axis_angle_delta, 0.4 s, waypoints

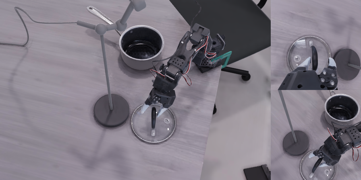R 269 145 70, 39 21 -90, 83 -50 24, 41. Camera 529 541 990, -23 -46 -86, -90 44 0

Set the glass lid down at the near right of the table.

position: 0.9 0.2 -1.4; rotation: 0.25 -0.22 -0.95 0.6; gripper: 0.0
